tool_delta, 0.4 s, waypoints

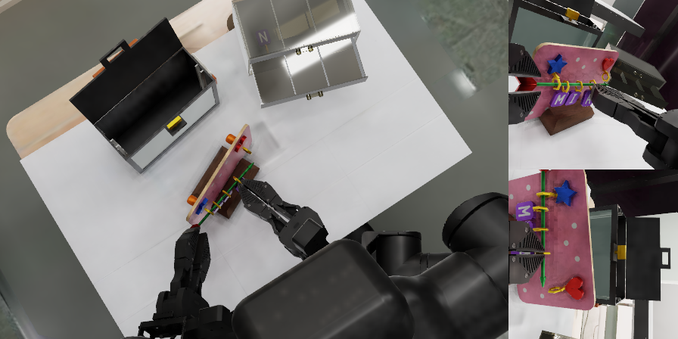R -15 1237 166, -71 35 61, 65 1 76, 3. L -107 1223 72, 10 45 89, 50 75 -44, 18. Camera 1338, 0 99 16, 100 0 0

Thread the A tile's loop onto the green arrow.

R499497500501500500513 L500500500500500500482
